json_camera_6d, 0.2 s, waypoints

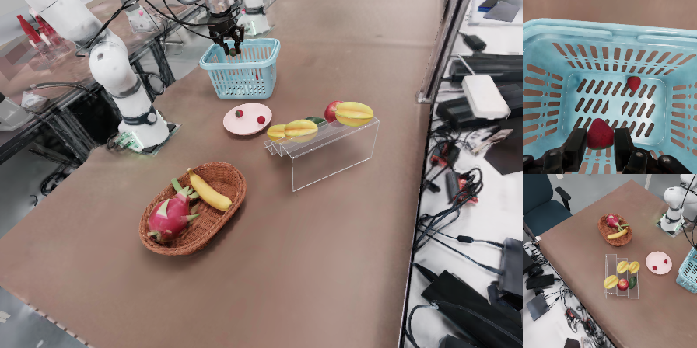R -119 -511 1183, 17 49 86, 98 0 -20, 29. Camera 706, -15 -67 -73
{"arm": {"position": [-0.119, -0.511, 1.183], "rotation": [0.100, -0.873, 0.478, 0.981, 0.005, -0.196], "gripper": 0.029}}

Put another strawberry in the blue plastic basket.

{"arm": {"position": [-0.117, -0.511, 1.217], "rotation": [0.084, -0.870, 0.486, 0.983, -0.009, -0.185], "gripper": 0.000}}
